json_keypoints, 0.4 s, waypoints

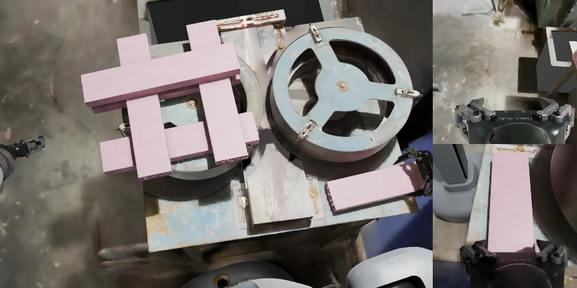R 213 -559 28, 1 42 -91, 99 -10 -3, 92. L 610 374 170, 56 -10 -82, -12 -99 4, 101. Camera 98 28 1255, 30 -10 -95, -33 -94 0
{"right": {"points": [211.7, -609.1, 137.1, 157.6, -553.1, 29.9, 269.2, -564.7, 26.2]}, "left": {"points": [543.1, 386.4, 269.1, 602.7, 314.4, 172.5, 617.3, 434.3, 167.8]}}

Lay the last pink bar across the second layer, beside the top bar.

{"right": {"points": [212.0, -607.7, 147.6, 183.1, -554.5, 39.4, 244.9, -560.8, 37.7]}, "left": {"points": [543.2, 386.3, 269.2, 602.7, 314.1, 172.6, 617.4, 434.5, 167.9]}}
